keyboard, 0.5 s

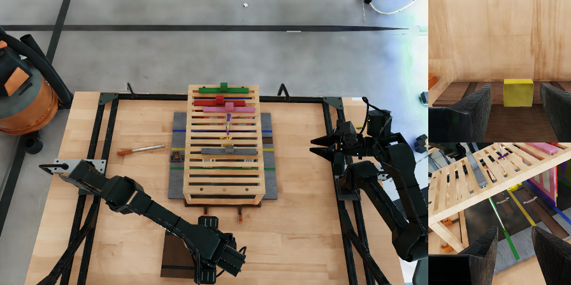R 310 833 363, -91 37 19, 32 31 90, 30. L -23 983 68, 0 100 0, -5 0 -100, 41. Camera 1047, 0 91 41, 100 0 0

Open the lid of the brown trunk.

L> f8 x5
